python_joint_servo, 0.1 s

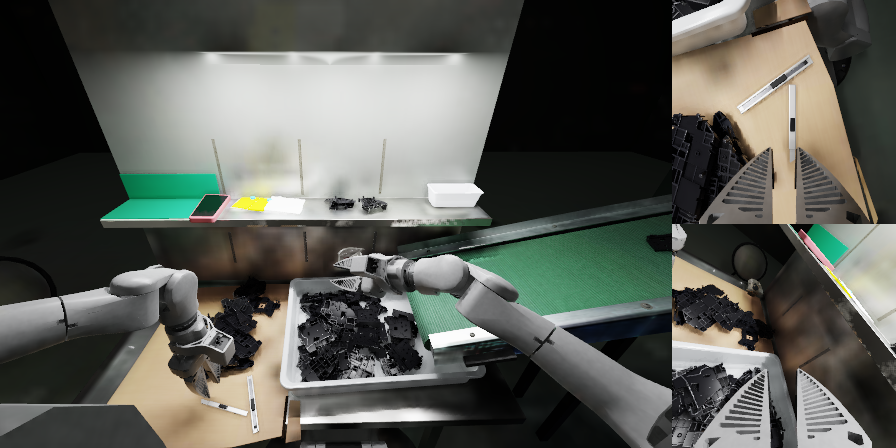R joints -73 -38 -32 -111 -15 -16 35, 349 13 257, 59 64 -49, 74 -20 64, 35. L joints 53 70 62 -108 18 22 -68, 148 333 65, 0 0 -100, -97 25 0, 29. Base. Camera -233 23 759, 86 -1 -51, 0 -100 0
right.servo_j([-1.268, -0.664, -0.555, -1.930, -0.269, -0.288, 0.604])
right.gripper.move(0.035)
left.servo_j([0.926, 1.220, 1.079, -1.883, 0.317, 0.386, -1.185])
left.gripper.move(0.029)
base.move(0.000, 0.000, 0.000)

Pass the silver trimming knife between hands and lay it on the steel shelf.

left.servo_j([0.933, 1.216, 1.084, -1.878, 0.321, 0.386, -1.175])
left.gripper.move(0.030)
